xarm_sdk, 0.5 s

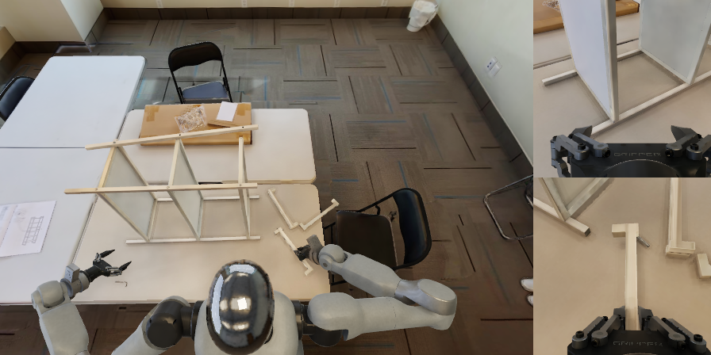R 345 -200 69, 39 35 -85, 57 -82 -7, 17. L 298 576 150, 69 -42 -59, -51 -86 2, 102. Camera -97 -46 1387, 55 -1 -84, -1 -100 1
right.set_servo_cartesian([345.1, -199.8, 69.2, -175.4, -31.3, 32.8])
right.set_gripper_position(140)
left.set_servo_cartesian([298.1, 575.6, 149.5, 178.4, -53.7, -29.3])
left.set_gripper_position(850)

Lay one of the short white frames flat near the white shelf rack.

right.set_servo_cartesian([341.2, -119.2, 64.1, -176.4, -30.5, 62.9])
right.set_gripper_position(0)
